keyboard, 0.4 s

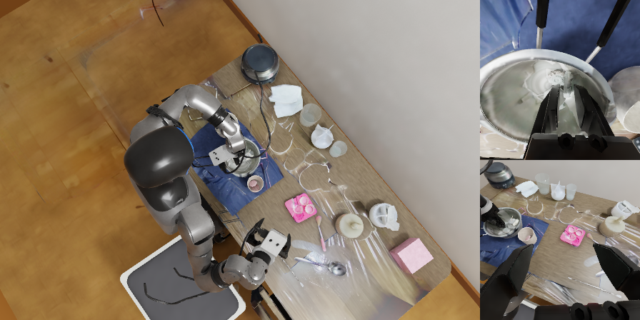R 101 977 2, 41 58 71, 85 3 -52, 82. L -20 1146 265, -4 100 3, -42 -4 91, 19. Camera 1182, 0 98 21, 100 0 0

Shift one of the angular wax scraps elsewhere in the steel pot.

L> f3 w1 x19
